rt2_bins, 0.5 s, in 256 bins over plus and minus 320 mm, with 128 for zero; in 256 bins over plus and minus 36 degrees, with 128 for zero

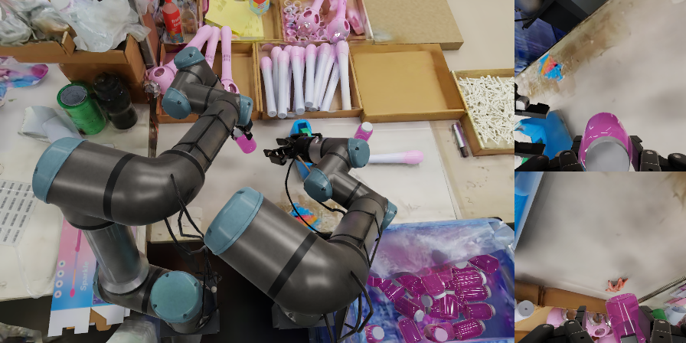R 442 -104 152, 45 63 -63, -70 69 19, 60. L 486 -9 153, -28 -45 -85, 33 78 -53, 52. Camera -120 12 1146, 43 -5 -90, -6 -100 3

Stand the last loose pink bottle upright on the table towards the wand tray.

0 131 117 129 157 166 98 81 125 127 117 180 104 163 221
